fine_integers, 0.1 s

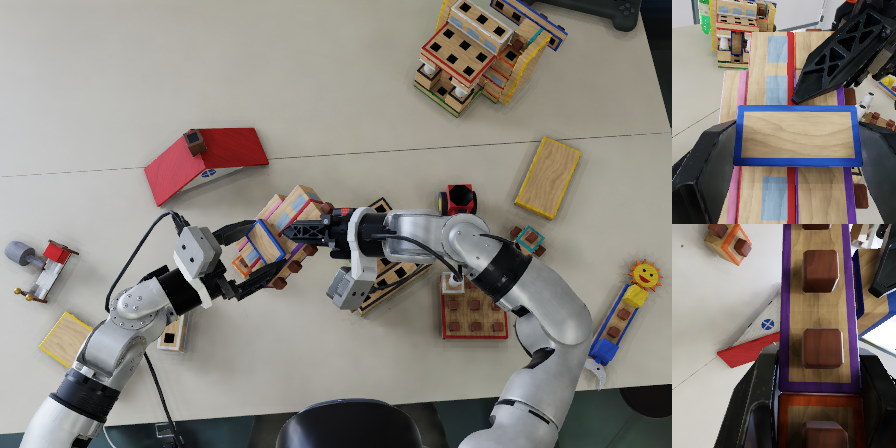R 316 42 172, 24 83 -51, -12 55 83, 31. L 302 85 179, 47 -86 -16, -85 -50 18, 63. Camera 69 12 950, 31 -2 -95, -8 -100 0
31582,4186,17171,95,25135,13790,3133,30163,8510,17859,17618,-8336,13367,6284

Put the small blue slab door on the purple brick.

31111,5143,18618,-296,24797,14529,1752,29876,8401,16493,17947,-8277,12964,4923
